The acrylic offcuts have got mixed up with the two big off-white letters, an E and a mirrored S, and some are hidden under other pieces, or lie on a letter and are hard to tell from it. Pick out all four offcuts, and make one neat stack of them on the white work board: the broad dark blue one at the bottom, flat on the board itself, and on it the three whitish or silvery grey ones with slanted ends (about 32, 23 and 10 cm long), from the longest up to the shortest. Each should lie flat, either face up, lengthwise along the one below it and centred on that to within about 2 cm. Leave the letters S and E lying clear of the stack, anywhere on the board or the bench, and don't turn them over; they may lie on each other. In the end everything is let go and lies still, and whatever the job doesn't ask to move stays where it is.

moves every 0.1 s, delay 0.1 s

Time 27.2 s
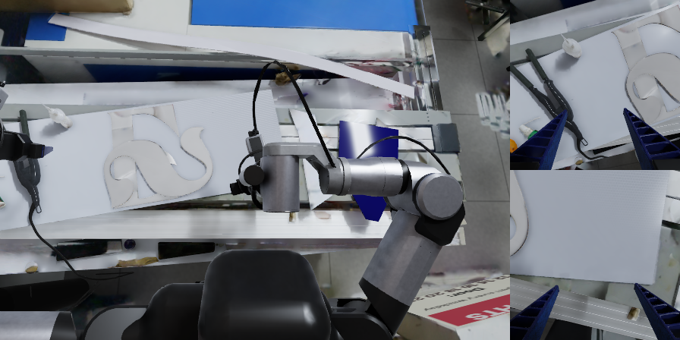C574 R515703297490596525597503526100e584633275 L383673310507593536598500483079e383625226

R536500492498504499500
R521500495
R522500494498502499500e517504489
R531500492497502499500
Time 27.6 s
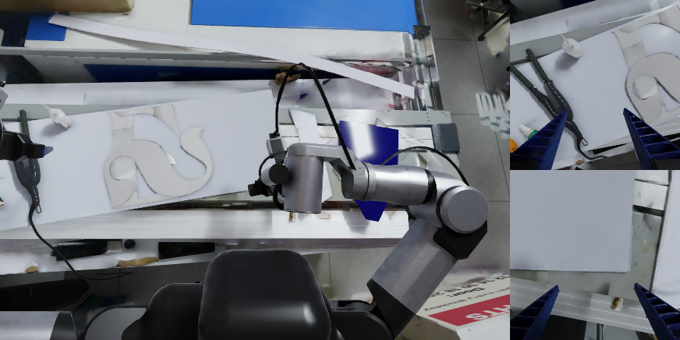C574 R526703295492597523598503521100e593633270 L383673310507593536598500483079e383625226

R536500492498504499500
R522500494
R522500494499502500500
R530500492498502500500
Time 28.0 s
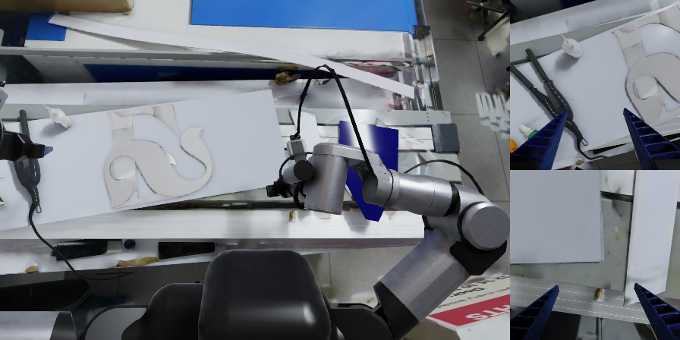C574 R538702292494598520599503516100e602633262 L383673310507593536598500483079e383625226

R536500492498504499500
R522500494
R522500494498502499500
R530500492497503500500
